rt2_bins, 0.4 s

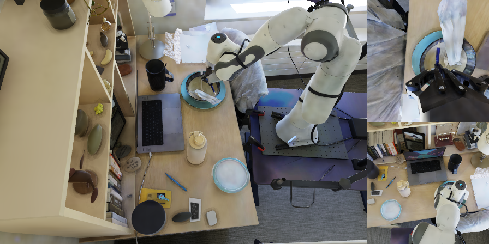R 436 -228 90, 0 0 -100, 94 34 0, 10. Camera 550 603 1231, 2 -45 -89, -100 -6 1

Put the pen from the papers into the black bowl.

0 128 128 119 128 128 128 255
